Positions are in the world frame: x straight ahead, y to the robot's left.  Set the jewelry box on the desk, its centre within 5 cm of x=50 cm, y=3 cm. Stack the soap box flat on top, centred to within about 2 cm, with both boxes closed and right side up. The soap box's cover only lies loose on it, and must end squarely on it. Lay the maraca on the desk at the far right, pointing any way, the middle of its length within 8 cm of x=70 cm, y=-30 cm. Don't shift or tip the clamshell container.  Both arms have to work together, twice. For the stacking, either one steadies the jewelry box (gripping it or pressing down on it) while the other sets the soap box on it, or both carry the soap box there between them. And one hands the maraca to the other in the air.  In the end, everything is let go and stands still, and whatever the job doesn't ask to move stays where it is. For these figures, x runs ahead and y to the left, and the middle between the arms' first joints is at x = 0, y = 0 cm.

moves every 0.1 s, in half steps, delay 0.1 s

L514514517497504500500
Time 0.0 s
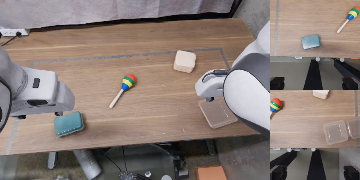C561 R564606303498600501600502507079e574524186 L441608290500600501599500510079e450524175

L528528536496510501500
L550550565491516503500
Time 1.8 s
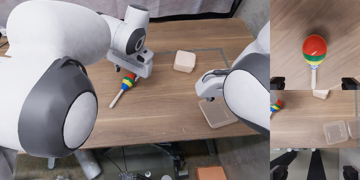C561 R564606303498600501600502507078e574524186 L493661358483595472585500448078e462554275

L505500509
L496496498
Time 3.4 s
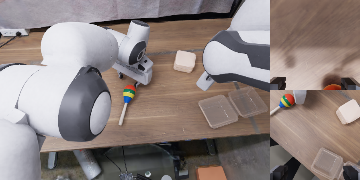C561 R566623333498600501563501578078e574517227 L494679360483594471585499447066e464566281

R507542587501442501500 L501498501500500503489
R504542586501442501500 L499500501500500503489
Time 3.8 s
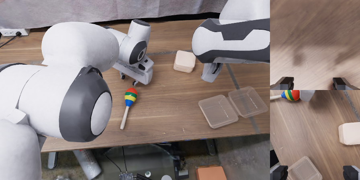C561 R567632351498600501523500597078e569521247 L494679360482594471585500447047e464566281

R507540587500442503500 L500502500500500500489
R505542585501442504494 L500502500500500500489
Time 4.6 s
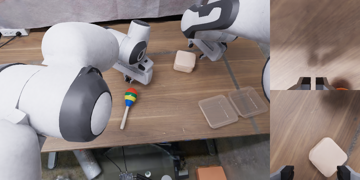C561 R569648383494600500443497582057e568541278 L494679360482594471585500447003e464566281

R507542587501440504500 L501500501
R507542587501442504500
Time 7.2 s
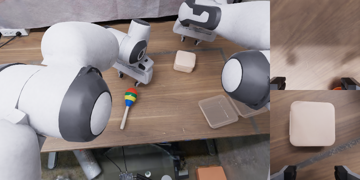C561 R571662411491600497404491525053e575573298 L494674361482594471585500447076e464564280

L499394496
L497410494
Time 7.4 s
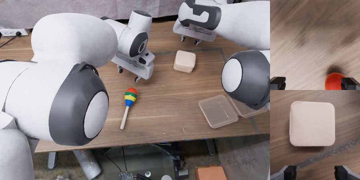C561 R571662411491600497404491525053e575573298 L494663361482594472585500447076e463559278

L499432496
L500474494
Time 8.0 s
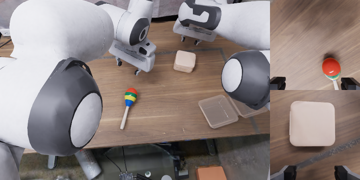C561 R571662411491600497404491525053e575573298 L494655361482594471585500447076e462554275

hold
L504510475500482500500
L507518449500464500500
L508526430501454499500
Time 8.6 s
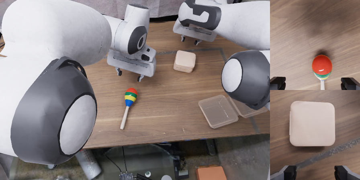C561 R571662411491600497404491525053e575573298 L496659348492594467597500477076e461548271

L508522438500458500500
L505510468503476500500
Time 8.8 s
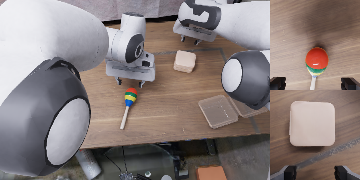C561 R571662411491600497404491525053e575573298 L497662342497594465600500493076e460545269

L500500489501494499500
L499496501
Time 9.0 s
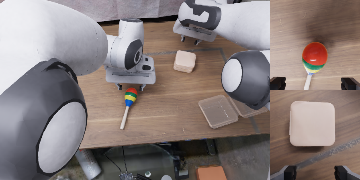C561 R571662411491600497404491525053e575573298 L497662341499594466600500496076e460544268

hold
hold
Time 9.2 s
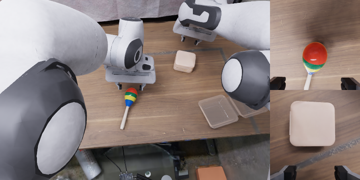C561 R571662411491600497404491525053e575573298 L497662340499594466600500496076e460544268

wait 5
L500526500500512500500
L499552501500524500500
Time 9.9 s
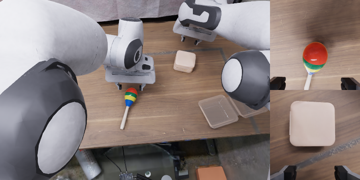C561 R571662411491600497404491525053e575573298 L497663340498594466600499492076e461545269

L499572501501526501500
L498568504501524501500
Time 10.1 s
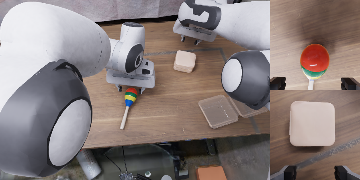C561 R571662411491600497404491525053e575573298 L497669340495594466599499484076e461547270

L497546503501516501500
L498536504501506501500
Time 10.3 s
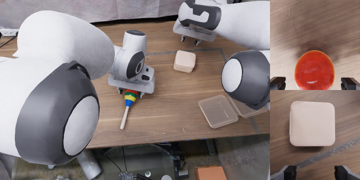C561 R571662411491600497404491525053e575573298 L497676340492594467597500477076e462551273

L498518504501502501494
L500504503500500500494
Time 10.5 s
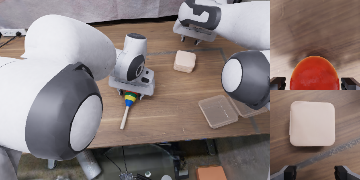C561 R571662411491600497404491525053e575573298 L497679340492594467597500475075e463553274

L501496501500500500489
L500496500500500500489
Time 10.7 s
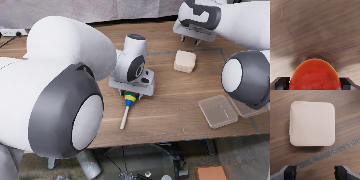C561 R571662411491600497404491525053e575573298 L497679341492594467597500475066e463553274

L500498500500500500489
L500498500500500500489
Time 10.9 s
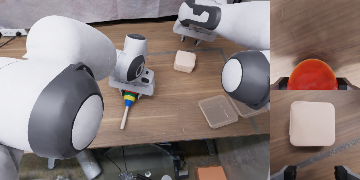C561 R571662411491600497404491525053e575573298 L497679340492594467597500475057e463553274

L500498500500500500494
L500498500500500500494
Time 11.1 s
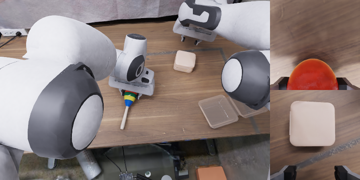C561 R571662411491600497404491525053e575573298 L497679340492594467597500475056e463553274

L500498500500500500494
L500498500500500500504
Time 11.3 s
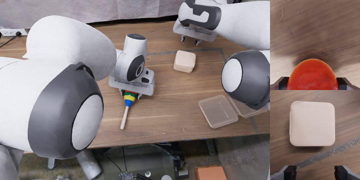C561 R571662411491600497404491525053e575573298 L497679341492594467597500475056e463553274

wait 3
R501530501 L499476499
R501558504 L499452499
R501584507 L497418500500496500500
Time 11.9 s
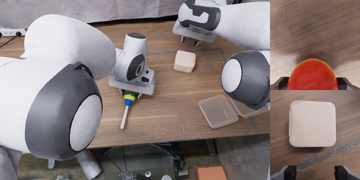C561 R571665410491600497404492525053e575575299 L497676341492594467597500475056e463552273

R501584510 L494402500500492500500
R497548494496500498500 L476418506500474500500
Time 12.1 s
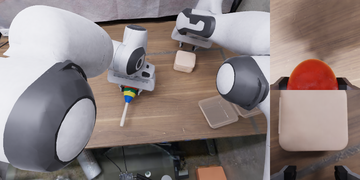C561 R571677411491600497404492525053e575582300 L496664341492594467598500478056e461546269

R494518479493500498500 L460440513499458499500
R493498463489506497500 L447474517499452499500
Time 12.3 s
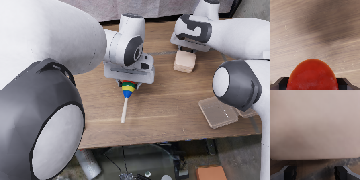C561 R571680410491599495404492525053e575583301 L494658342496594467599501489056e459542266

R493498454487512495500 L450488517499450499500
R495504436485532495500 L457494515500450500500
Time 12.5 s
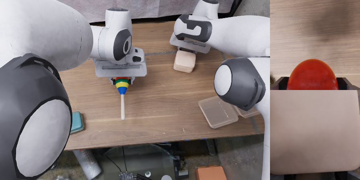C561 R570679404492599490405495530053e574579300 L486655344504594466599500513056e456541266

R493502419482548495500 L457498518501450499500
R483500412490550498500 L453500520500450500500
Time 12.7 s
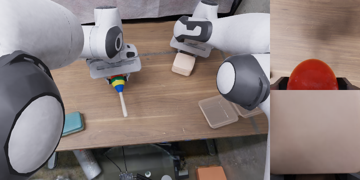C561 R570680399492599486409498542053e574575299 L483655346509594467596500527056e454541265

R476498416499548499500 L454500518500450500500
R463502417503544500500 L455498520500450500500
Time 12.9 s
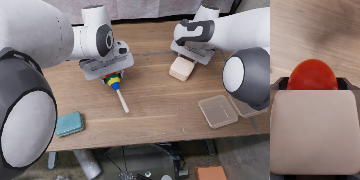C561 R567679388489598486422500562053e572565295 L476655348516594469587501549056e452540265

R458502419500540500500 L454498518501450499500
R449500430500536500500 L453498517501450499500
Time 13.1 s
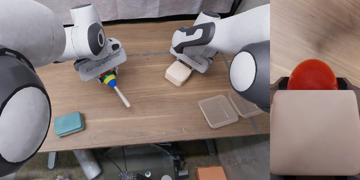C561 R563680380487598488432500573053e571558291 L471654351522594473576501564056e450540265

R444500434501532499500 L454500518503450500500
R438500440501528499500 L455500520501450501500
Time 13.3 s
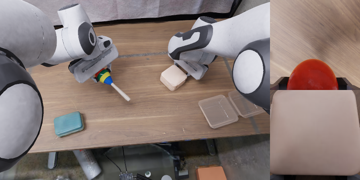C561 R557680373486598489441501581053e568553288 L466654353526594478563500578056e448539264

R436500443500524500500 L455498520500450500500
R432500448500520500500 L451498518501450499500
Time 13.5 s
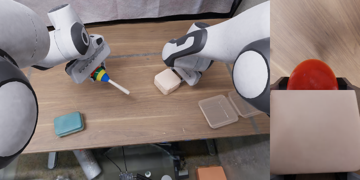C561 R552680368486598490447501585053e566550286 L462654354529594482551501586056e447539264

R431500452501518501500 L450498519501450499500
R428500455501516501500 L451500518500450500500
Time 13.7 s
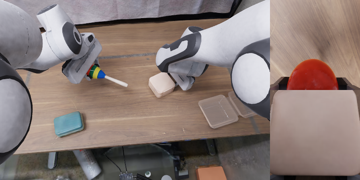C561 R542680361485598491454501589053e562547283 L455654357533594490529500596056e445539264

R426498459500516500500 L454498521500450500500
R426498462500512500500 L455498520501452501500
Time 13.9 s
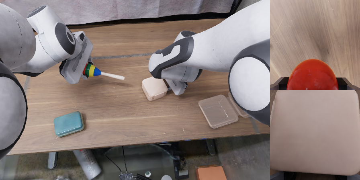C561 R537680358484598492458501591053e560546282 L452654358534594494515501599056e445538264

R422500463501510499500 L457500518501454501500
R422500466500510500500 L478500509501474501500
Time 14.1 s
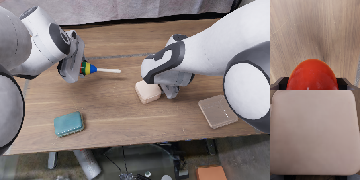C561 R528679354484598493462501592053e556545280 L447653361534594500497501600056e444538263

R423500468500508500500 L494500503500494500500
R430500475 L504500499
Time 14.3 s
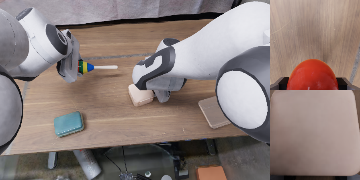C561 R518679349484598493465501594053e552544279 L445654361534594503490501600056e444538263

R439500478
R452502484
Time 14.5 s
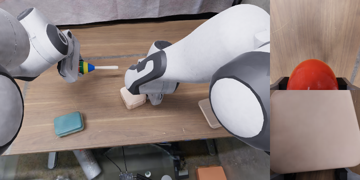C561 R513679347484598493465501594053e550544278 L445654361534594502490501600056e444538263

R464502490
R469502493
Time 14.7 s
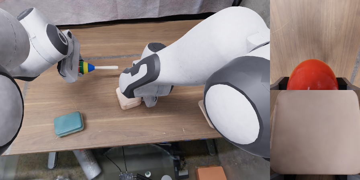C561 R507679345484598493465501594053e548544277 L445654361534594502490501600056e444538263

R466502493
R494486503
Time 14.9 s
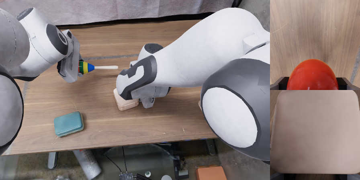C561 R504679344484598493465501594053e547544277 L445654361534594502490501600056e444538263

R525470512
R533430521500504500500
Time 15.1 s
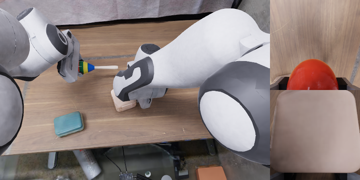C561 R505677345484598494466500594053e548543275 L445654361534594503490501600056e444538263

R515402516499504501500
R470394536497512508500
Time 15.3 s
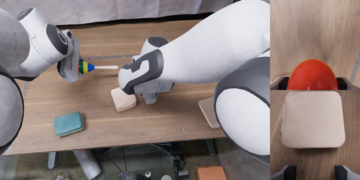C561 R507666347483598494467500594053e551538271 L445653361534594503490501600056e444538263

R453408558495522515500
R442422579495526518495
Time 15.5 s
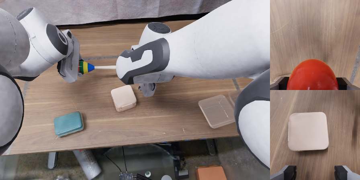C561 R502656352478597495475499597053e552536269 L445653361534594503490501600056e444538263

R445426576495524518495
R453438561497518514495
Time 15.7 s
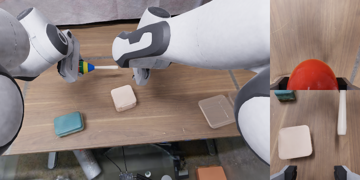C561 R498650358473596496482499598048e552536270 L445653361534594503490501600056e444538263

R464454547497514511500
R484482523497508506500
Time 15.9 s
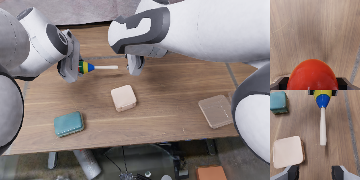C561 R494643364468595497488499599045e552537271 L445653361534594503490501600056e444538263

R493496510
hold
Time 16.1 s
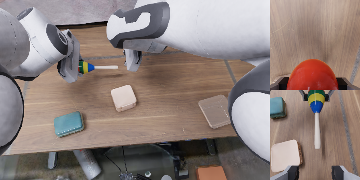C561 R492641366467594496490500599045e552538271 L445653361534594503490501600056e444538263

hold
hold
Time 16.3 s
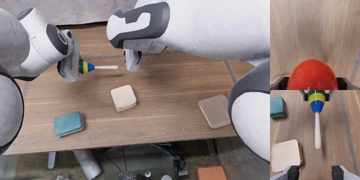C561 R492641366467594496490500599045e552538271 L445653361534594503490501600056e444538263

hold
hold
hold
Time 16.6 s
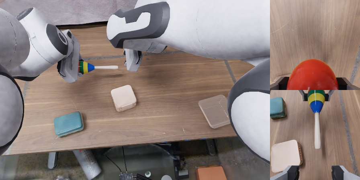C561 R492642366466594497490500600045e552538272 L445653361534594503490501600056e444538263

hold
hold
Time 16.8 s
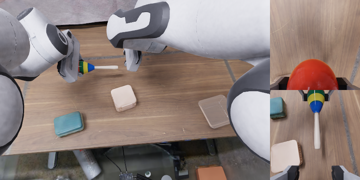C561 R492642366466594497490500600045e551538272 L445653361534594503490501600056e444538263

R480516499
R459532500
R435552501500498500500
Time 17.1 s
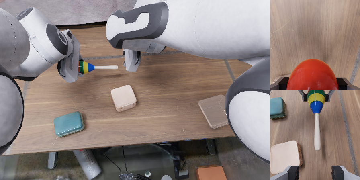C561 R488644366466594496490500599045e550540273 L445653361534594503490501600056e444538263

R428556502
R442544502
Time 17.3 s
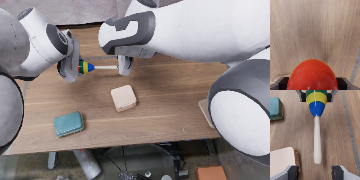C561 R481651365466594496489501599045e546544276 L445653361534594503490501600056e444538263

R458534501501498499500
R470522500
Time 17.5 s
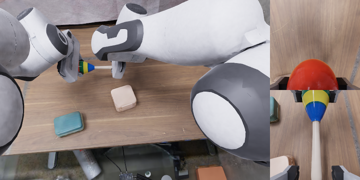C561 R477654365466594496489500599045e544547278 L445653361534594503490501600056e444538263

R473520500
R484512501500500500494
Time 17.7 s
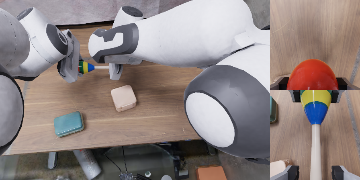C561 R474656365466594496488500599045e543549279 L445653361534594503490501600056e444538263

R497504500500500500494
R504498502501500499489
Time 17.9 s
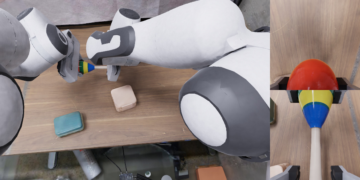C561 R472658365466594496488500599034e542551280 L445654361534594503490501600056e444538263

R501498499501500499489
R499498496499500499489
